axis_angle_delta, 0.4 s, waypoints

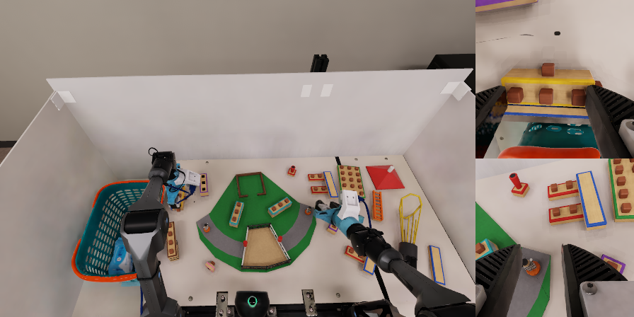R 340 -246 105, 78 9 -62, -4 -98 -20, 37. L 429 309 49, 6 1 -100, -100 2 -6, 75. Camera -80 70 905, 63 0 -78, -2 -100 -1

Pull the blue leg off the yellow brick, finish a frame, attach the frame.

right position: 0.0 0.0 0.0; rotation: -0.33 -0.87 0.36 0.1; gripper: 3.6
left position: -1.9 -1.7 -0.2; rotation: -0.16 -0.97 0.18 0.3; gripper: 3.4
